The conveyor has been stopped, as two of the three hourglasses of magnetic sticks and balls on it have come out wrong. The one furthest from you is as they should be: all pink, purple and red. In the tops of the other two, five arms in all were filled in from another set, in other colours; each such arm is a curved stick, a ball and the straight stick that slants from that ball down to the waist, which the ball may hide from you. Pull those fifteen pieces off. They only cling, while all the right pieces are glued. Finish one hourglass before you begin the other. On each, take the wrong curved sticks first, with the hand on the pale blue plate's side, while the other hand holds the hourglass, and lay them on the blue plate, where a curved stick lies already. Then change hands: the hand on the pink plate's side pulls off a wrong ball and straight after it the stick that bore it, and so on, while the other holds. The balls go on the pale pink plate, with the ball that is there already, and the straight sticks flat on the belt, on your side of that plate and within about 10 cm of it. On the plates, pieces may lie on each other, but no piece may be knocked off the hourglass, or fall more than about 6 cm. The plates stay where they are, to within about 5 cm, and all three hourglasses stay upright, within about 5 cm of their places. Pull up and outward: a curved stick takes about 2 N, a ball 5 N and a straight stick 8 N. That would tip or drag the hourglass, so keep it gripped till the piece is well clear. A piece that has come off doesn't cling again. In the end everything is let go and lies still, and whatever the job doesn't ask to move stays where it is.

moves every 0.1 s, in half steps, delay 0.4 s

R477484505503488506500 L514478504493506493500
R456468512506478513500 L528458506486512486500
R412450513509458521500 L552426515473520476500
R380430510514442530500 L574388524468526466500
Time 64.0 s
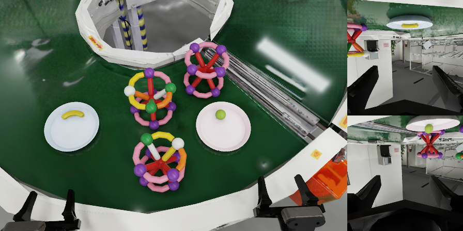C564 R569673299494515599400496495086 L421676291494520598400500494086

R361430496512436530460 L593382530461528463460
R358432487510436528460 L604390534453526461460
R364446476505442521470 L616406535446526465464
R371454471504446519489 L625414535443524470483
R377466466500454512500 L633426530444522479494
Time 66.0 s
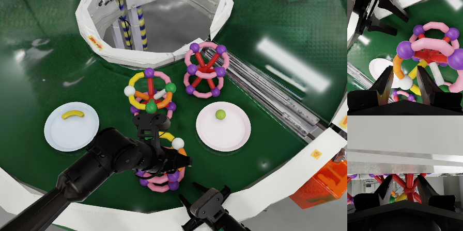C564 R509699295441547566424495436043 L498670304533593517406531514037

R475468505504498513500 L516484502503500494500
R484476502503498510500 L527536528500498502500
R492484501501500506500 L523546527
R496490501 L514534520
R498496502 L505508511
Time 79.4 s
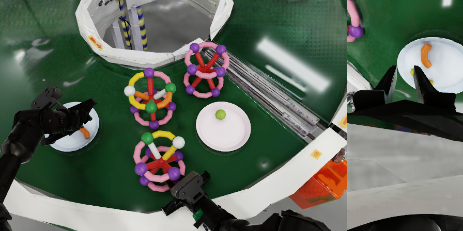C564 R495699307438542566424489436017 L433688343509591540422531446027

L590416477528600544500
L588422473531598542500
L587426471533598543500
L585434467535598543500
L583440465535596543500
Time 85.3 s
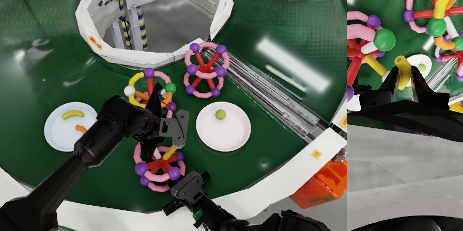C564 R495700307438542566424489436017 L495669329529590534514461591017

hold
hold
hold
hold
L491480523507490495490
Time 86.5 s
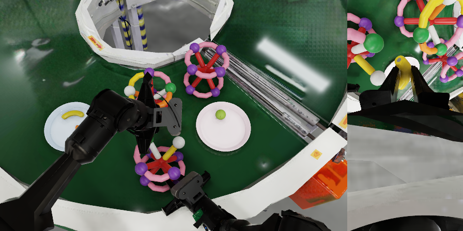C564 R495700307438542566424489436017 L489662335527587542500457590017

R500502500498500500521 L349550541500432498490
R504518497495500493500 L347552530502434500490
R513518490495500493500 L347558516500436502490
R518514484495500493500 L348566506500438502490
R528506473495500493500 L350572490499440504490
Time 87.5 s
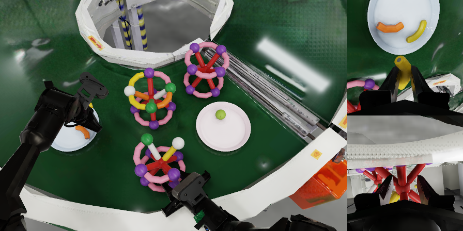C564 R495695305436538566425488435042 L429681348482588544424459551017

R526520483495502491500 L456580470489488505490
R520524488495502491500 L475584477489496505490
R515524492495502491500 L486572486489502507490
R513522496495500491500 L491558491491504505490
R513522496495500491500 L493532495493504505514
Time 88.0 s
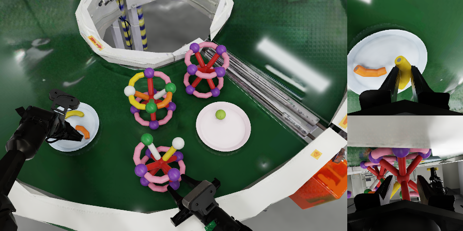C564 R501691299436538567425487435042 L408696339471589534412461527017

R513524496495500491500 L493514495495504505510
R511522495495500493500 L511478495502504502508
R506516497 L527448497506504497500
R504512499 L525454497504504499500
R502508500 L517478494
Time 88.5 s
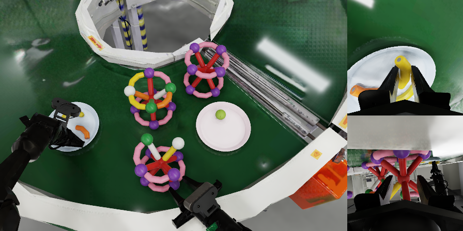C564 R502692298436539567425488435042 L406705338470590531411462526023

R500506500 L505502493496504503500
L499510492493504505500
L499510492493504505500
L499510492493504505500
L499508494496504503500
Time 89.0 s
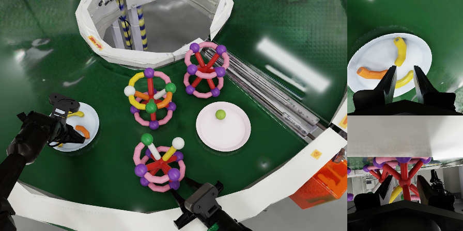C564 R503693298437541566424489435042 L409697339472589535410463524027

L499508496497504504500
L498506498
L498506498
L500504500
L500504500
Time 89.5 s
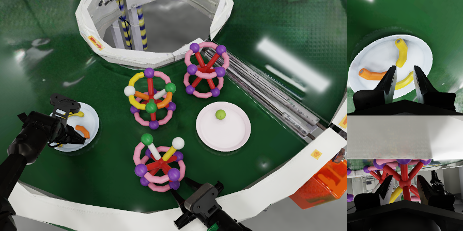C564 R503694298438542566424489436042 L410697338472590534411463525027

hold
hold
hold
hold
R510494487501496496500 L511492506510504499500
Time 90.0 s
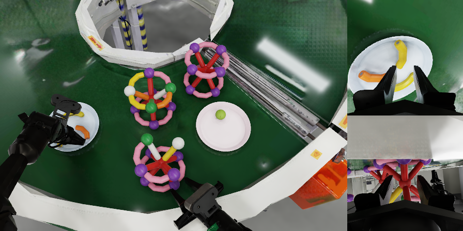C564 R503694298438542566424489436042 L409698338471590534411462526027

R520488472499492492500 L523484511520510499500
R527486447491486489500 L523446537545512498500
R531488429483482488500 L520406565567512495500
R520482410464476499500 L509364584582512491500
R508476394448474509500 L504338589586514487500
R487444387430474527500 L508322578587522483516
R468408389418480540500 L516312563585528483516
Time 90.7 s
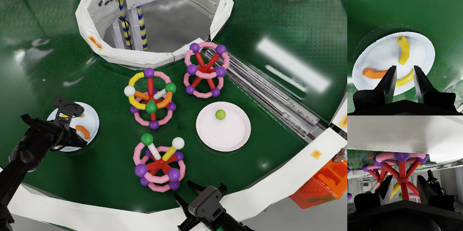C564 R505691293436545562427488433042 L412695340473585546413458526027

R458374418416488541511 L540326530577542482509
R471410446442492527511 L541376509552536485500
R475406462441496520506 L564386488547546482500
R477418505439508506500 L589430455531558476500
R474412541428520499500 L609460424522568473500
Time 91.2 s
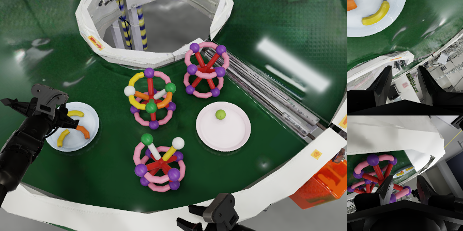C564 R504679275421550534441450437044 L413667355487550586413452514042

R489442583431530487500 L615510404502566468500
R504476607437534476500 L612546398488558468500
R521510618443534470500 L606566399480548465500
R531524619452532469500 L599572404474540464500
R535540605460526470500 L595570408473534462500
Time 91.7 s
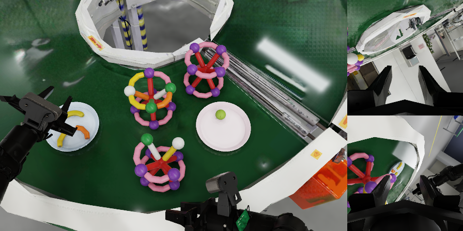C564 R499658278417551523444423468052 L428654348525529592419454537042

R532548593465522473500 L592566411473530462500
R522546565474514480500 L596570412471524462500
R510540546483508488500 L596572414468520464500
R500522514489502494500 L591568425468514468500
R495506495492498501500 L585564437469508472500
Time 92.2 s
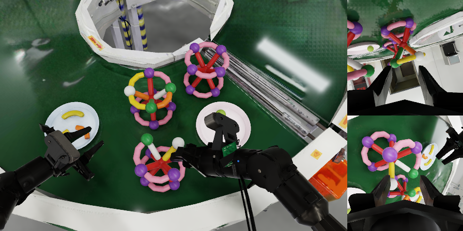C564 R506661306438574525425434509052 L451673324560538570434475570042

R492492487493498505500 L568544457475504477500
R490488483495496505500 L552530473482502482500
R494494497499498504500 L531508496490496485500
R497500510504500501500 L515494508494492485500
R497500510 L506488515498490486500
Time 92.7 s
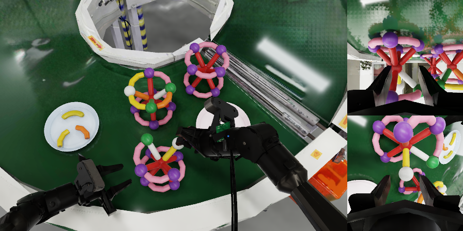C564 R509669316448582524420443519052 L470691303576544548447500585042

L504488517498490488500
R497496494 L504486517498492488500
R495496489 L504486515496492487500
R495494489 L504486515498494488500
R495494491 L505486511499496490500
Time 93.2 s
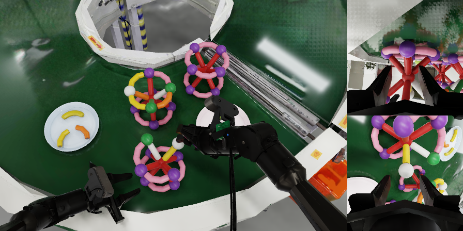C564 R509669318449582526420443518052 L475695299578546544449505586042

R495496491 L503488508501496494500
R497496492 L501492506
R497496492 L500496502
R499498494
R501496496
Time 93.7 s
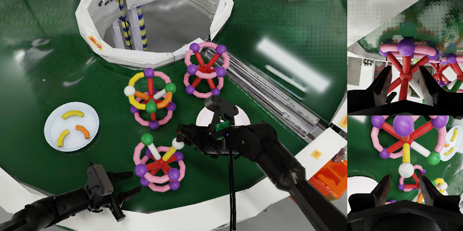C564 R509669318449582527420443518052 L475695301578543545447509584042

R500498498
hold
hold
hold
hold
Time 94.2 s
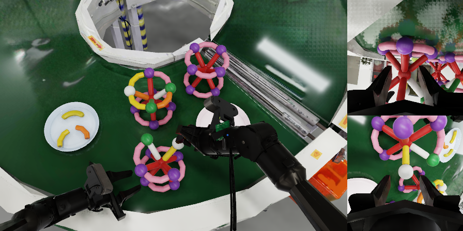C564 R509669317448582525420443518052 L475694301578542546446509583042

hold
L511504506
L521510513
L535518523
L542528534
L542532536
L538532533
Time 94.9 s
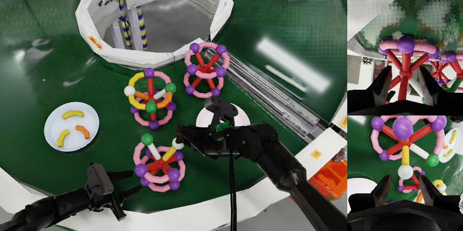C564 R509669317448582525420443518052 L476694301579542546446509584042

L527526524
L518518516
L507512509502500502460
L501506506504502503460
L499504504504502503473
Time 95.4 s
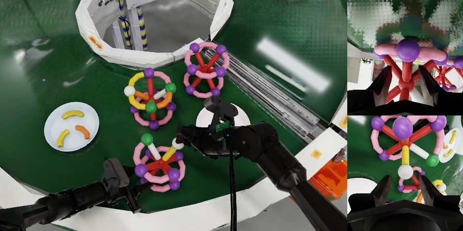C564 R509669317448582525420443518052 L485698306579542545446511584042

L500500502504502503484
L500500502502502502484
L500500502502502502484
L499498504
L497496504
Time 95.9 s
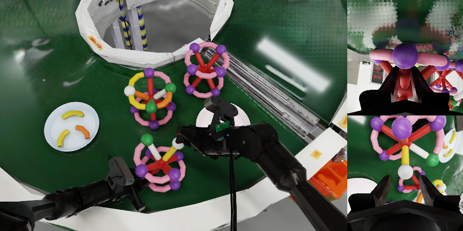C564 R509669317448581525420443518052 L487700307578542546446510584017

L498496502
L496496501
L496496501
L498496502
L498496502
L498498502
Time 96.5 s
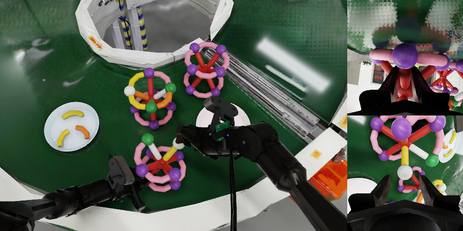C564 R509669317448581525420443518052 L487700308579542545447510584017

L498498502
hold
hold
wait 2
R494508503
R489518509
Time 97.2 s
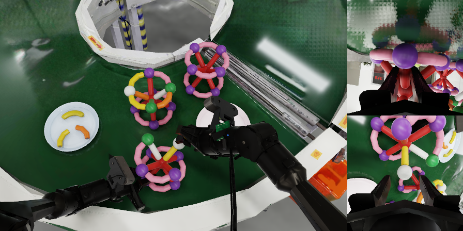C564 R509669317448581525420443518052 L487700308579543545447510584017

R482532514 L502498500
R476548517500500502500
R474552515
R474550513
R479538509
R483530504
R490520501498498498465
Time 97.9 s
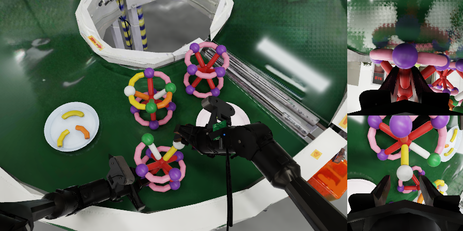C564 R507673319447581526420442518052 L487700308578543545447509584017

R492514499498498498465
R494510497498498498478
R494508497500498498485
R494508497500498498485
R494508497498498498485
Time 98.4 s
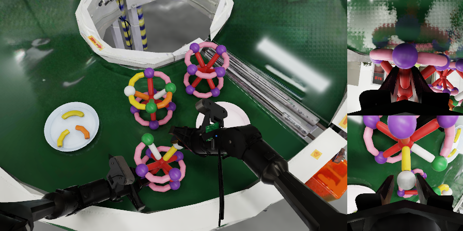C564 R504678321447581526421442518036 L487700308578543545447509584017

R498504500
R502498502
R508488503
R514476504500500500490
R518460500
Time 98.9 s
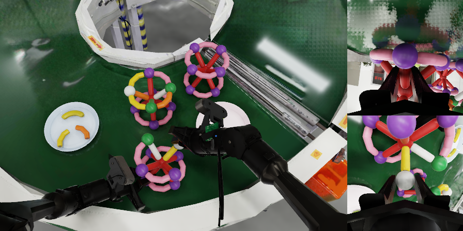C564 R504678321447580526421442518033 L487700308578543545447509584017

R522444501
R524436501
R524430503506502503490
R518446502506502503490
R512470500
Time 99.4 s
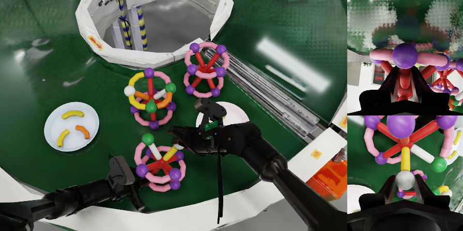C564 R504677321447582523420443518033 L487700308579543545447508585017

R510484499
R508486501
R508484501
R508484501
R508486501
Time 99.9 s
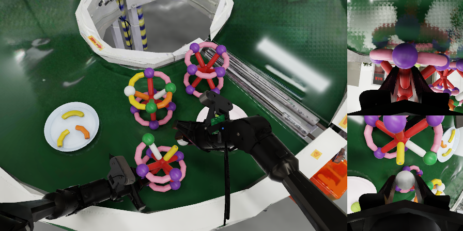C564 R507670321447581525420443517033 L487700308578543545447509584017

R504492503
hold
hold
hold
hold
R516496520508494489490
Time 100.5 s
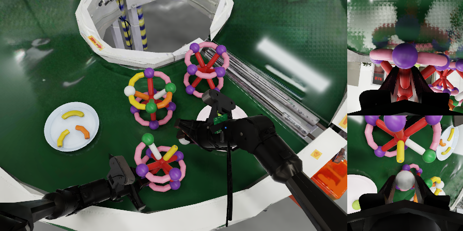C564 R508668321447581526420442517033 L487700308578543545447509584017

R533490539515488480490
R564502563523480461490
R587520578527476447490
R604554580526470437490
R613578577523468434490
R614606553512466437490
R610622535504466440490
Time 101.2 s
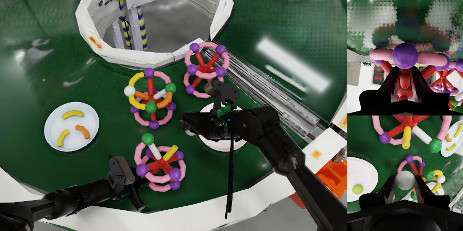C564 R514665328455584530413451507033 L487700308578543545447509584017

R595628511497468449490
R583624497494470457490
R562608488492478469490
R545596482491484479490
R528580484492490487490
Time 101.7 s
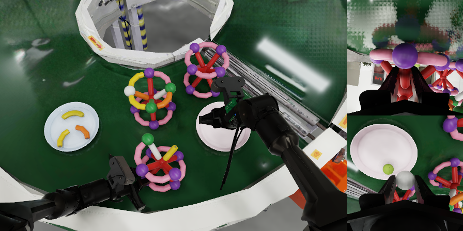C564 R535682339483593531402488484033 L487700308578543545447509584017

R518570484493492491490
R513554490497494492490
R509542491499494494490
R509524493499494494514
R509510493499494494510
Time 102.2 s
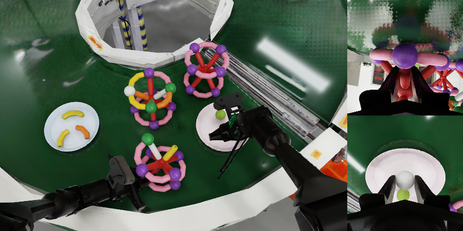C564 R545700337494597524404500474033 L487700308578543545447509584017

R506480487499496496507
R504452482501498496500
R506458483
R504474488
R505494491497496496500
